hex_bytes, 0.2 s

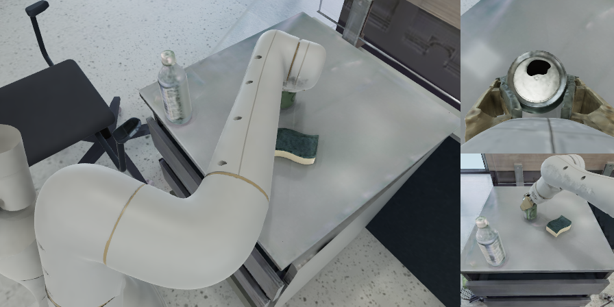R 139 594 624, 16 76 63, 97 0 -25, 71. Camera 669, 0 83 56, 100 0 0

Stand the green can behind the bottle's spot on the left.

8048008037FC807801D2A
